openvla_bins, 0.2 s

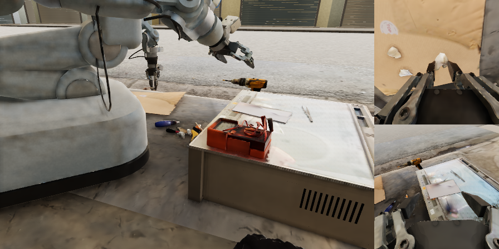R 163 -184 781, 59 32 74, 67 31 -67, 101. L -203 -221 1537, 1 92 38, 84 20 -51, 28. Camera 512, 0 -92 -40

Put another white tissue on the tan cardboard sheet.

128 128 128 128 128 128 255 106 115 166 128 123 125 54
